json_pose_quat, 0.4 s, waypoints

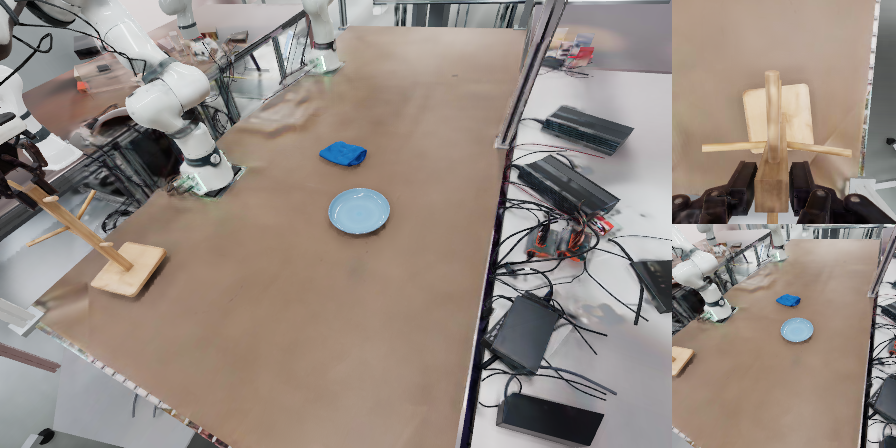R 446 45 347, 0 0 -100, 100 6 0, 25. Camera 588 880 734, -55 -35 -76, -41 91 -11
{"arm": {"position": [0.446, 0.045, 0.347], "rotation": [0.001, -0.686, -0.727, 0.001], "gripper": 0.025}}

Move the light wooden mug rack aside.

{"arm": {"position": [0.459, 0.033, 0.351], "rotation": [0.001, -0.660, -0.751, 0.001], "gripper": 0.000}}
